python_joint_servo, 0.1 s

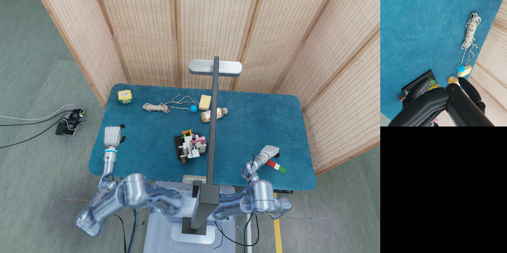R joints 3 -119 58 -93 -41 74 -120, 337 -425 52, 0 0 -100, 89 -46 0, 24, tips -30 99 109, -51 118 133, -53 87 95, -55 85 65, -70 83 53. L joints 26 -94 -60 -90 -54 -46 181, 352 422 218, 54 -47 -70, 81 8 57, 42, tips 23 97 121, 45 126 140, 38 76 82, 48 74 63, 62 70 51. Camera -155 32 1297, 47 2 -88, 8 -100 2
right.servo_j([0.059, -2.078, 1.021, -1.629, -0.716, 1.291, -2.101])
right.gripper.move(0.024)
right.move_thumb(-0.030, 0.099, 0.109)
right.move_index(-0.051, 0.118, 0.133)
right.move_middle(-0.053, 0.087, 0.095)
right.move_ring(-0.055, 0.085, 0.065)
right.move_little(-0.070, 0.083, 0.053)
left.servo_j([0.451, -1.643, -1.043, -1.574, -0.939, -0.804, 3.155])
left.gripper.move(0.042)
left.move_thumb(0.023, 0.097, 0.121)
left.move_index(0.045, 0.126, 0.140)
left.move_middle(0.038, 0.076, 0.082)
left.move_ring(0.048, 0.074, 0.063)
left.move_little(0.062, 0.070, 0.051)

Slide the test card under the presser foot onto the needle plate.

right.servo_j([0.094, -2.062, 0.986, -1.593, -0.702, 1.308, -2.047])
right.gripper.move(0.030)
left.gripper.move(0.044)
left.move_thumb(0.023, 0.097, 0.120)
